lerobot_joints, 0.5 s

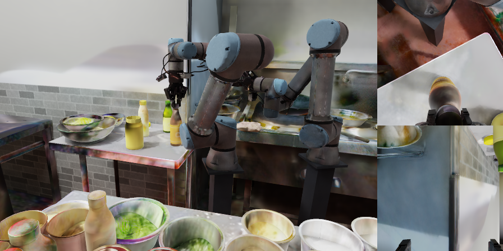R joints 127 -86 145 -238 -90 1, 321 147 361, 80 60 0, -60 80 1, 87. L joints 107 -124 124 -89 -90 -18, 204 460 259, 0 1 -100, -58 81 1, 32. Camera -1080 583 539, 95 -14 -29, -14 -99 1
{"right_j1.pos": 126.8, "right_j2.pos": -86.0, "right_j3.pos": 144.7, "right_j4.pos": -238.1, "right_j5.pos": -89.6, "right_j6.pos": 0.9, "right_grip.pos": 100, "left_j1.pos": 106.7, "left_j2.pos": -123.9, "left_j3.pos": 124.1, "left_j4.pos": -89.5, "left_j5.pos": -89.8, "left_j6.pos": -18.4, "left_grip.pos": 37}

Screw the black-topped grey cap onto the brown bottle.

{"right_j1.pos": 126.8, "right_j2.pos": -86.0, "right_j3.pos": 144.6, "right_j4.pos": -238.1, "right_j5.pos": -89.6, "right_j6.pos": 0.9, "right_grip.pos": 100, "left_j1.pos": 106.6, "left_j2.pos": -123.9, "left_j3.pos": 124.9, "left_j4.pos": -90.3, "left_j5.pos": -89.8, "left_j6.pos": -18.4, "left_grip.pos": 1}
